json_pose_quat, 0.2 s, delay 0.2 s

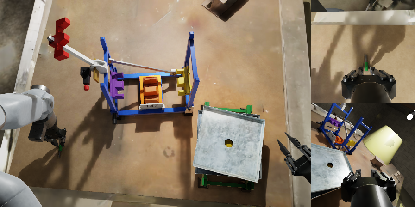R 388 -331 222, 82 49 -30, 55 -53 65, 31. L 339 443 12, -26 0 -97, -2 100 0, 21. Camera 156 56 1149, 32 3 -95, 8 -100 0
{"right": {"position": [0.388, -0.331, 0.222], "rotation": [0.061, 0.647, 0.482, 0.587], "gripper": 0.031}, "left": {"position": [0.339, 0.443, 0.012], "rotation": [0.130, 0.010, -0.991, 0.001], "gripper": 0.021}}

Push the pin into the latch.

{"right": {"rotation": [0.061, 0.647, 0.482, 0.588]}, "left": {"position": [0.338, 0.443, 0.015], "rotation": [0.132, 0.009, -0.991, 0.001], "gripper": 0.000}}
